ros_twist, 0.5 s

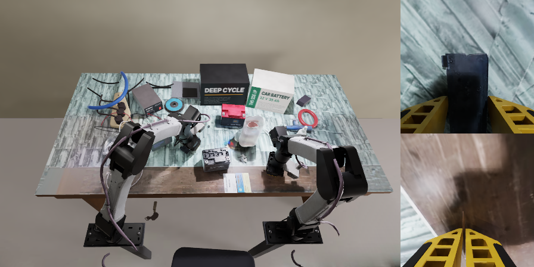R 250 -298 12, 0 0 -100, -94 33 0, 2. L 394 57 13, 23 -18 -96, -62 -79 0, 42. Camera -162 43 931, 55 -3 -83, -2 -100 3

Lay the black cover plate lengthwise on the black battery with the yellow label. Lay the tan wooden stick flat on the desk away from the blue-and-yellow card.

right_twist: {linear: {x: 0.007, y: -0.014, z: 0.051}, angular: {x: 0.00, y: 0.00, z: 0.00}}
right_gripper: {position: 0.000}
left_twist: {linear: {x: -0.003, y: -0.005, z: 0.112}, angular: {x: 0.00, y: 0.00, z: -0.19}}
left_gripper: {position: 0.038}
